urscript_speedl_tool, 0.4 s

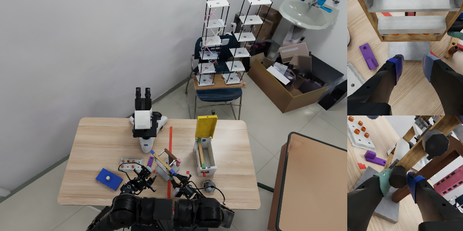R -2 1207 339, -72 0 69, 50 -69 52, 20. L -102 1184 343, 58 57 58, 71 -1 -70, 24. Camera 1325, 1 85 52, 100 -1 0

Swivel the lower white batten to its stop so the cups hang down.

speedl(in_tool([-0.005, 0.001, -0.001, 0.00, -0.01, -0.05]), a=5) # right
rq_move(169) # right
speedl(in_tool([0.000, 0.000, 0.000, 0.00, 0.00, 0.00]), a=5) # left
rq_move(193) # left
